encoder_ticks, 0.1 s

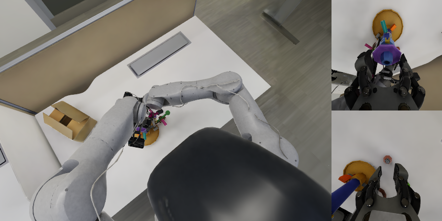R joints -4 -64 -13 -78 -3 16 40, 535 -46 96, 40 31 -86, 62 -78 1, 34. L joints -43 -93 49 -87 125 -6 49, 403 9 215, 1 -3 -100, 73 69 -1, 69. Camera 189 17 1007, 24 -18 -95, -61 -79 0
2000,1324,1897,1161,2010,2233,2499,34,1559,994,2607,1061,3472,1985,2601,69

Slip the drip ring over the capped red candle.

2000,1324,1897,1161,2010,2233,2499,33,1571,988,2612,1065,3476,1984,2596,46
